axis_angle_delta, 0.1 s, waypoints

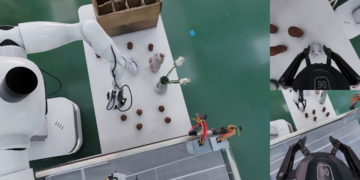R 342 -353 339, 27 44 -85, 94 -32 13, 95. L 316 31 23, -15 -28 -95, -88 48 0, 58. Camera 404 -215 1333, 4 24 -97, 99 -15 0

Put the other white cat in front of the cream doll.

right position: 0.1 0.1 0.1; rotation: -0.36 0.45 0.81 0.6; gripper: 9.4
left position: 0.1 -0.1 -0.3; rotation: 0.47 0.85 -0.23 0.3; gripper: 5.8
